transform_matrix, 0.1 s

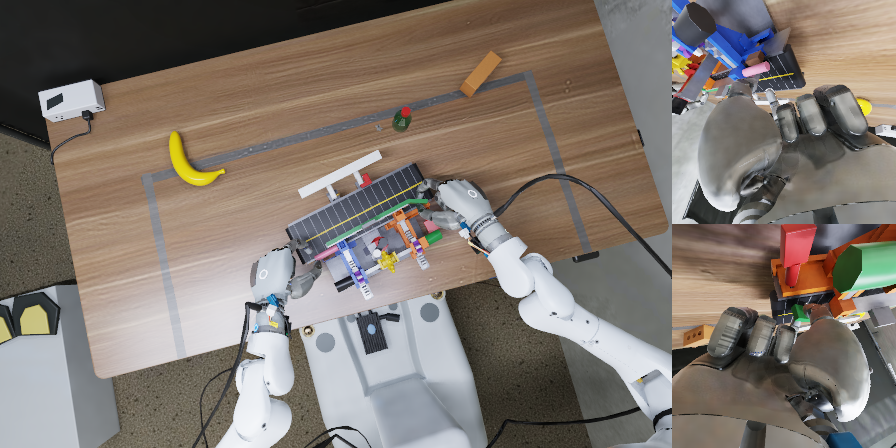R 507 -130 114, 18 48 -86, -93 37 1, 7, tips -56 -156 226, -55 -169 225, -28 -145 132, -7 -147 129, 13 -153 122. L 450 132 155, 2 -49 -87, 93 33 -16, 20, tips -65 152 216, -65 181 218, -33 152 123, -12 154 120, 8 159 113. Camera 404 98 1133, 10 -3 -99, -28 -96 0
right matrix: -0.322 -0.929 0.181 0.507 -0.796 0.369 0.481 -0.130 -0.513 0.011 -0.858 0.114; gripper: 0.007; thumb: -0.056 -0.156 0.226; index: -0.055 -0.169 0.225; middle: -0.028 -0.145 0.132; ring: -0.007 -0.147 0.129; little: 0.013 -0.153 0.122
left matrix: -0.364 0.931 0.024 0.450 0.809 0.329 -0.487 0.132 -0.462 -0.158 -0.873 0.155; gripper: 0.020; thumb: -0.065 0.152 0.216; index: -0.065 0.181 0.218; middle: -0.033 0.152 0.123; ring: -0.012 0.154 0.120; little: 0.008 0.159 0.113

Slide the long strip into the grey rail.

right matrix: -0.317 -0.932 0.176 0.507 -0.795 0.363 0.486 -0.128 -0.517 0.014 -0.856 0.114; gripper: 0.000; thumb: -0.056 -0.155 0.226; index: -0.055 -0.168 0.225
left matrix: -0.363 0.931 0.024 0.450 0.809 0.328 -0.488 0.131 -0.462 -0.158 -0.873 0.155; gripper: 0.022; index: -0.065 0.180 0.218
